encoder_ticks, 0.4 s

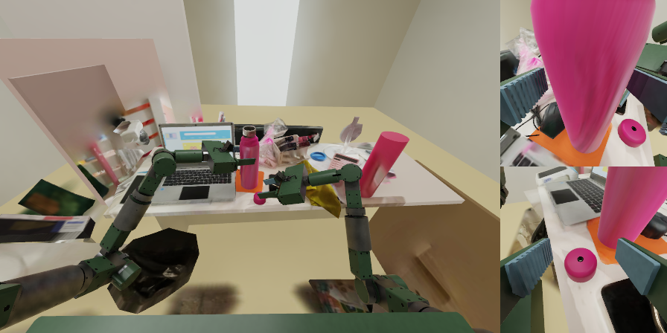R joints 132 -91 -93 -94 55 97 -40, 585 -60 66, 29 82 -50, 94 -33 -1, 69. L joints -125 -89 124 -109 -45 61 13, 671 10 159, 42 -87 -25, -90 -43 0, 86. Torso joints 507. Base. Head 0 38. Camera 129 2 515, 80 -1 -60, -1 -100 1
3549,1018,993,977,2677,3153,1597,69,631,1037,3458,810,1535,2739,2192,86,507,0,0,2048,2048,2481

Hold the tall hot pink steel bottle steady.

3540,1017,990,977,2675,3146,1592,70,629,1029,3463,822,1541,2733,2194,86,507,0,0,2048,2048,2480
